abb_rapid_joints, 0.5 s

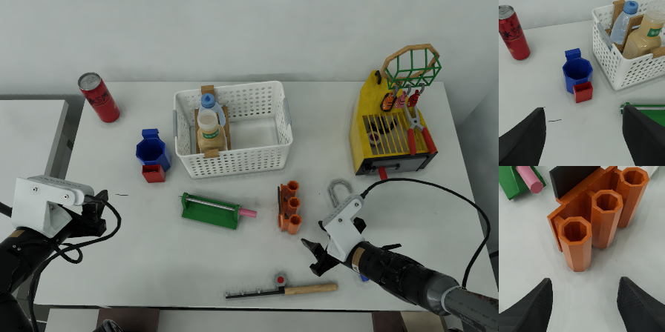R joints 33 82 -16 -29 -21 20, 230 -104 63, 52 52 -68, 70 -72 -2, 47. L joints 42 46 -42 -51 64 65, 237 310 268, 80 -16 -57, -21 -98 -1, 56. Camera 3 14 854, 44 3 -90, 2 -100 -3
T_ROB_R: MoveAbsJ [32.8,82.2,-16.4,-28.9,-20.8,20.1], vmax, fine, tool0;
T_ROB_R: g_MoveTo 46.9;
T_ROB_L: MoveAbsJ [42.1,46.2,-42.4,-50.6,63.7,65.4], vmax, fine, tool0;
T_ROB_L: g_MoveTo 55.8;

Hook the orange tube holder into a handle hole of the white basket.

T_ROB_R: MoveAbsJ [33.3,81.1,-16.6,-30.0,-22.5,19.5], vmax, fine, tool0;
T_ROB_R: g_MoveTo 46.4;
T_ROB_L: MoveAbsJ [42.0,46.2,-42.4,-50.6,63.7,65.4], vmax, fine, tool0;
T_ROB_L: g_MoveTo 55.7;
